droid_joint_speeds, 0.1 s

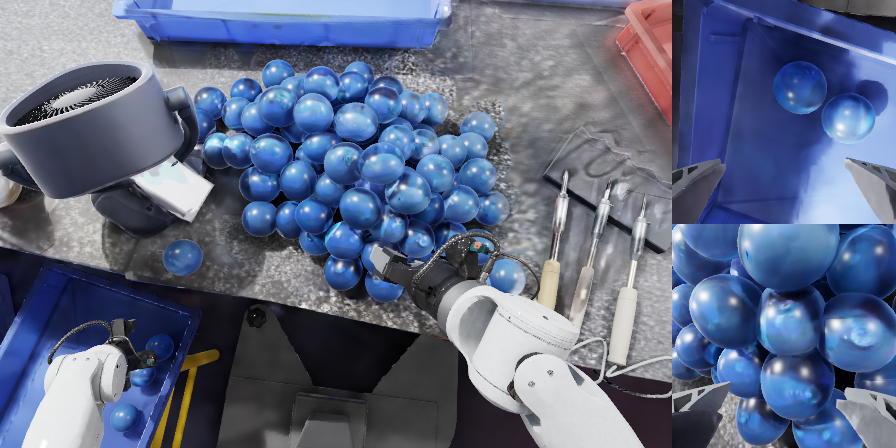R joints -88 -46 66 -134 114 30 -63, 358 -69 118, 50 44 -75, -3 -85 -52, 73. L joints 122 -65 -101 -84 71 1 -46, 158 455 -218, 15 22 -96, -98 -11 -18, 78. Camera 212 5 765, 28 4 -96, 14 -99 0

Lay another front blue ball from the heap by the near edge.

[-0.02, -0.06, -0.10, 0.14, -0.22, 0.00, 0.16, 0.06, 0.00, 0.00, 0.00, 0.00, 0.00, 0.00, 0.00, 0.00]
